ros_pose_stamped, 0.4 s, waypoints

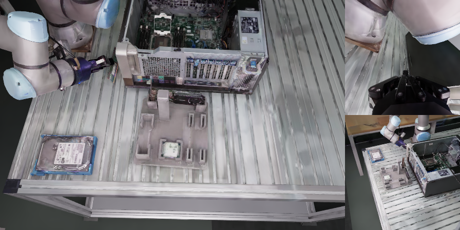R 151 165 37, -68 50 -55, 5 77 64, 1. Camera 682 388 700, -46 -1 -89, -3 100 0
pose: {position: {x: 0.1508, y: 0.1645, z: 0.0372}, orientation: {x: 0.099, y: -0.873, z: -0.324, w: 0.350}}
gripper: {position: 0.0013}

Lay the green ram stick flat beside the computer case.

pose: {position: {x: 0.1501, y: 0.1652, z: 0.0286}, orientation: {x: 0.103, y: -0.872, z: -0.330, w: 0.346}}
gripper: {position: 0.0163}
